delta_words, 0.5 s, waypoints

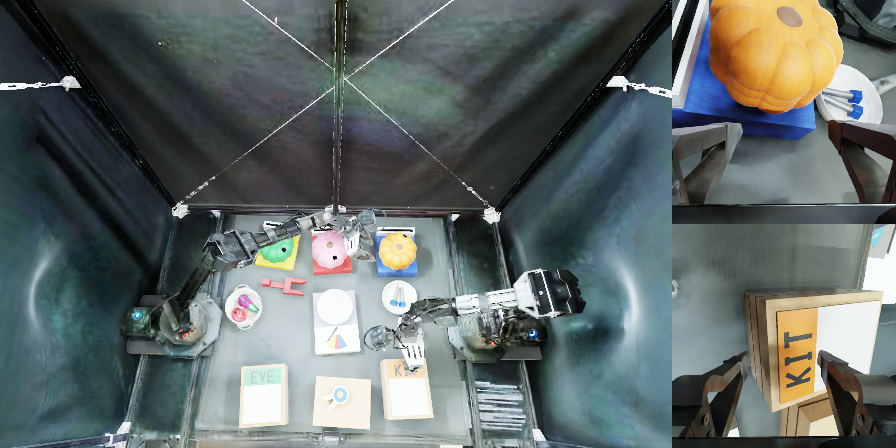R 225 1136 116, 1 90 -43, 1 -43 -90, 62. L 134 1145 464, 76 61 -24, -1 -35 -94, 65. Camera 1244, 1 90 44, 100 -1 0

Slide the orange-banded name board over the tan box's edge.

R left 6 down 4 near 9 tipnear 2 ccw 1 tipright 1 close 1 L right 0
